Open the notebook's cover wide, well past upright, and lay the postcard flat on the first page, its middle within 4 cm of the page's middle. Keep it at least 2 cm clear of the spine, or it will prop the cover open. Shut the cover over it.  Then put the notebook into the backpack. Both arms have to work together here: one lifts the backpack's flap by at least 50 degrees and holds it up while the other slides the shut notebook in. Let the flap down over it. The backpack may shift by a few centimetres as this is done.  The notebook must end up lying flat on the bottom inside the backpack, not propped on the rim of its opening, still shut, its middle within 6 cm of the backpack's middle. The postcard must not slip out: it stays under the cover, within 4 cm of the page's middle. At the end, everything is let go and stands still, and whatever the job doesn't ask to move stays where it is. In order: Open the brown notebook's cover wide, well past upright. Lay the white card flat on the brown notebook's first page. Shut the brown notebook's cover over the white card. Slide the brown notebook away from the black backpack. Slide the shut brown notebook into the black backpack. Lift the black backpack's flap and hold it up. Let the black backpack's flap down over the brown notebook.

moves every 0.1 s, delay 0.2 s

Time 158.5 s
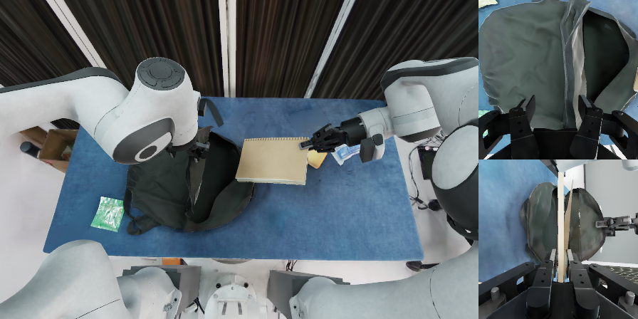C568 R547669327408535482463407507012e577556265 L466662318493600501598508482054e404551230

R471513489
R471514490
R471515494
R473515500
R474516504
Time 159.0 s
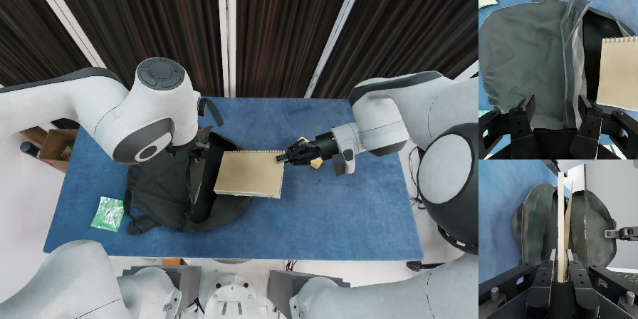C568 R530676320408535482463407507012e572556265 L466662318493600501598508482054e404551230

R474517505
R475516507
R475515508
R473513507
R472511507
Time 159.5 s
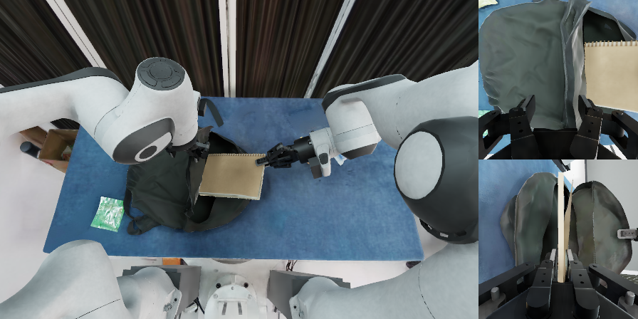C568 R517684321408535482463407507012e569559270 L466662318493600501598508482054e404551230

R471507507
R472506508
R471505507
R471505508
R471503507
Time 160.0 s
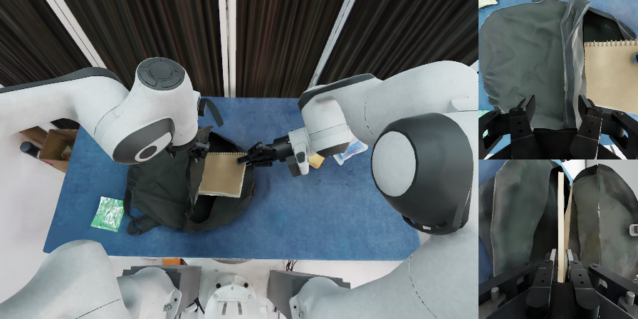C568 R503688324408535482463407507012e564562275 L466662318493600501598508482054e404551230

R471503507
R470503507500500501490
R470503508
R482503506500501501531
R495502503500501501531
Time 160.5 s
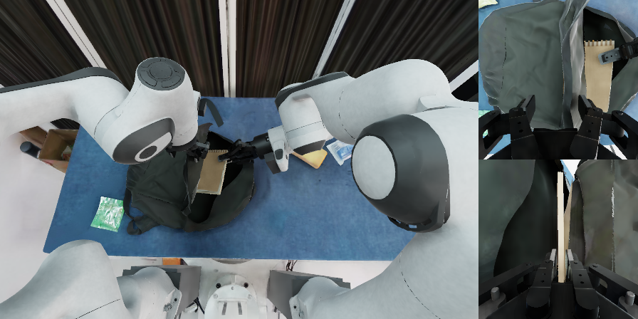C568 R489688326408535482463407507012e560564277 L466662318493600501598508482054e404551230

R502502501500501501529
R501501501500500501520
R499502500500500500511
R499502500
R500502500
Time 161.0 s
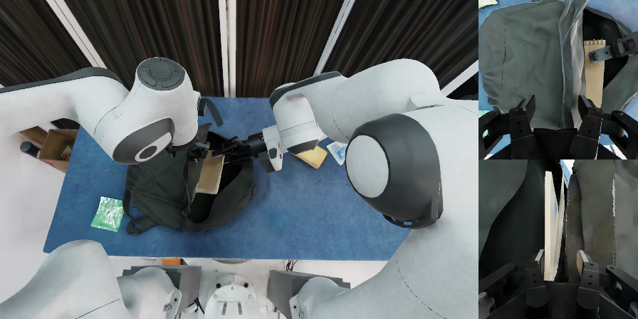C568 R485689328407534483465407507042e559565278 L466662318493600501598508482054e404551230

hold
hold
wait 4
R494508501504498493500
R488516501507497485500
R487516499507497483500
